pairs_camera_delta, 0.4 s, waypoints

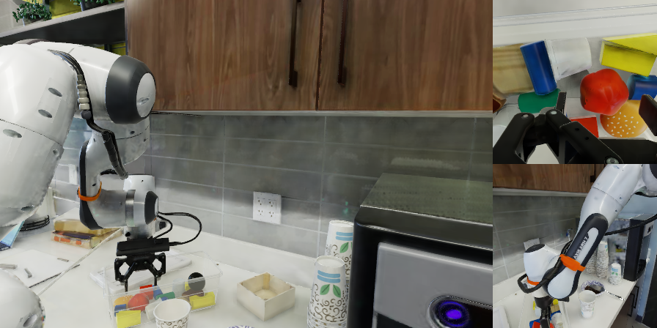R -312 374 885, 0 100 9, -94 3 -34, 76. Camera 559, 3 -99 -12

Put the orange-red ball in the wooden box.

position x=-3 y=+28 z=+10 rotation rx=+1.0 ry=+0.4 rz=+0.7 grip=-1
